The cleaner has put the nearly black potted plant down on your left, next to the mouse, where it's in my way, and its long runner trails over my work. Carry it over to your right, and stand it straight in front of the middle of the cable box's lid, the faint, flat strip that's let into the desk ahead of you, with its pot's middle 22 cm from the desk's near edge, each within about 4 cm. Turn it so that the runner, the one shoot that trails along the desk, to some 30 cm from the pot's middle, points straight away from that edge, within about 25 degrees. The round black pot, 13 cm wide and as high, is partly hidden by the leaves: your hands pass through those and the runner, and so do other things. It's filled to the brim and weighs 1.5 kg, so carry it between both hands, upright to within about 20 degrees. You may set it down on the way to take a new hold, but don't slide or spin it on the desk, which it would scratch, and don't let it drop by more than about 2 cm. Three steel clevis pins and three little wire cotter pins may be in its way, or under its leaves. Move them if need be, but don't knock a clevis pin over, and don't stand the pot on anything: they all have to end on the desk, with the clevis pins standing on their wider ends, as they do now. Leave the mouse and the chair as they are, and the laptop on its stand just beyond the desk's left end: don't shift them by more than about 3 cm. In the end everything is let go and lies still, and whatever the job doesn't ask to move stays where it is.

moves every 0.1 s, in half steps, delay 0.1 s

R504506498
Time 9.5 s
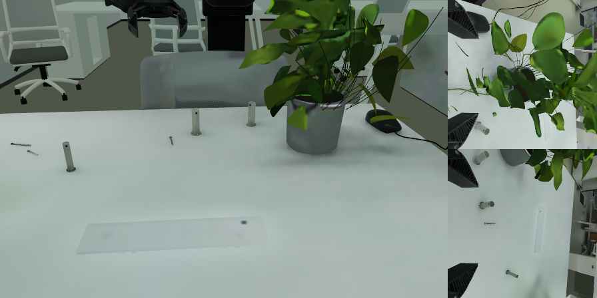C526 R457543497516558420403497478108e416528614 L566545507492558419400498508108e583533628

R508510494502498500500
R524532485510496502488
R533546471512496504488e492514428
R553562456516492502475e495516408
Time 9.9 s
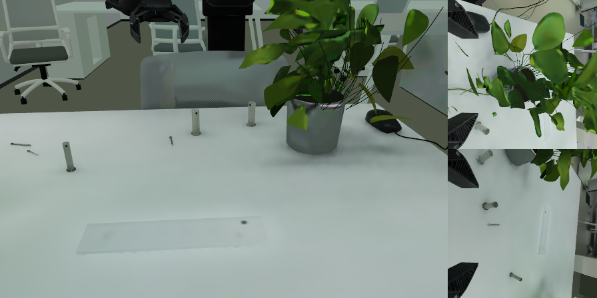C526 R458546496516561422403496477107e417530611 L566545507492558419400498508108e583533628

R559580450520490503480
R566580446522490503472
R568580446522490503480
R561564452516492502478e509496410
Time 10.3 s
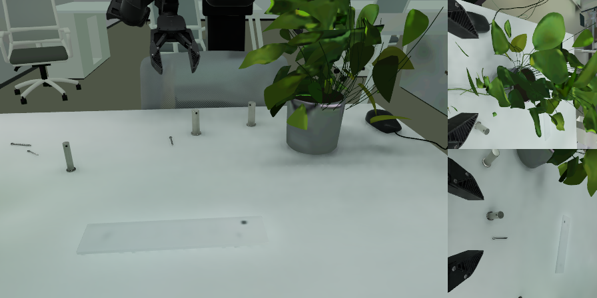C526 R470564486519573434404498471075e420534591 L566545507492558419400498508108e583533628

R549554463514494502485e496488422
R523538475510494504489
R516516486504496502494
R506504492
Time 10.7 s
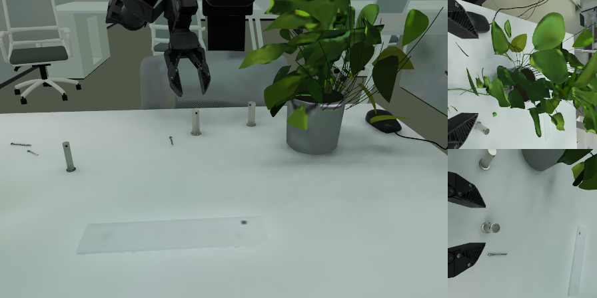C526 R478574480521579442406500467056e422533578 L566545507492558419400498508108e583533628

R504502498e492496492
Re492496494
hold
hold
